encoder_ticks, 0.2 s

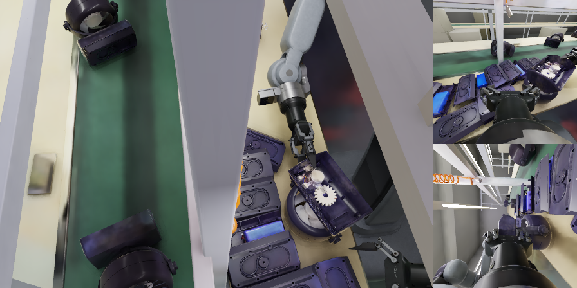R joints -17 45 -67 96 126 -25 -33, 326 95 172, -1 100 -1, 1 -1 -100, 63. L joints 129 -71 -73 -135 -28 32 31, 290 337 147, 76 -23 -61, -27 -96 3, 102. Camera 593 441 992, -5 -47 -88, -99 11 0
1852,2557,1287,3142,3485,1767,1673,63,3521,1240,1219,510,1725,2408,2402,102

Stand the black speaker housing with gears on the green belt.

1853,2506,1302,3238,3517,1815,1715,41,3543,1262,1222,510,1697,2393,2373,102
